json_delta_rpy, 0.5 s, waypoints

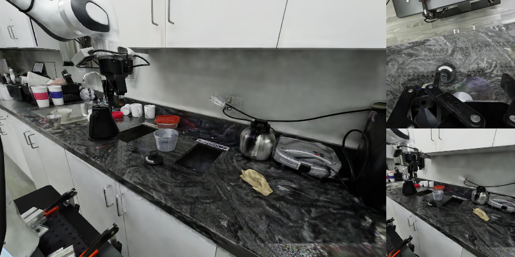R 371 55 229, -11 -21 -97, 19 96 -23, 89. Camera 25 -483 384, 81 47 -36, 52 -85 6

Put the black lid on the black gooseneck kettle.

{"arm": {"position": {"x": 27.2, "y": -42.4, "z": -49.6}, "rotation": {"roll": 4.6, "pitch": -6.0, "yaw": 13.1}, "grip": 0.70}}
